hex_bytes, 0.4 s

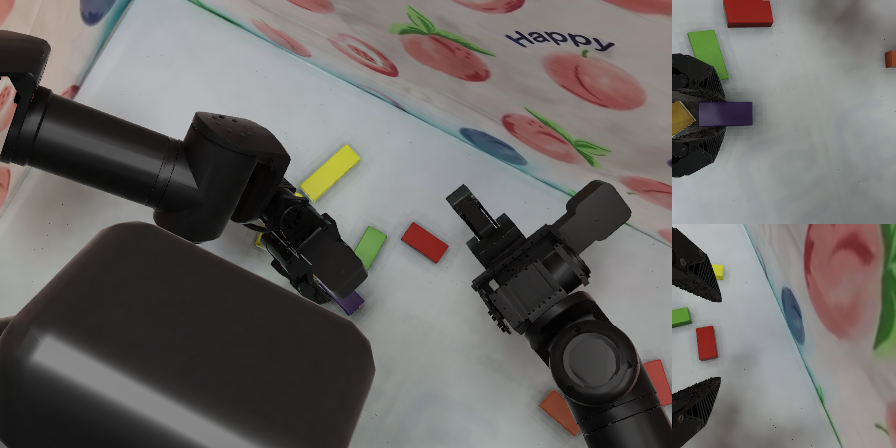R 185 1036 179, -4 91 42, 64 34 -69, 81. L 0 1141 112, 31 89 -33, -73 0 -69, 29. Camera 1168, 0 99 17, 100 0 0

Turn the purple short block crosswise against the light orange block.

80080080080080080026B7D67FD84D800800800CF1
